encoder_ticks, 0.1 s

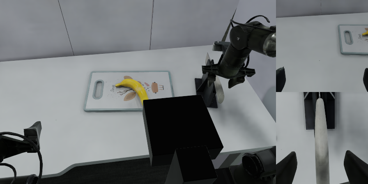R joints 8 82 -55 -6 60 23, 272 -290 159, 16 -6 -99, -23 -97 2, 60. L joints 0 0 -29 -2 62 4, 110 291 254, 86 -4 -50, -6 -100 -3, 100. Camera -164 37 659, 65 -7 -76, -11 -99 0
2138,2983,1422,1978,2726,2309,60,2049,2043,1724,2024,2750,2098,100

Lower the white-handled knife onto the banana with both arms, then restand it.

2165,2917,1444,1947,2693,2362,60,2049,2043,1724,2024,2750,2098,100
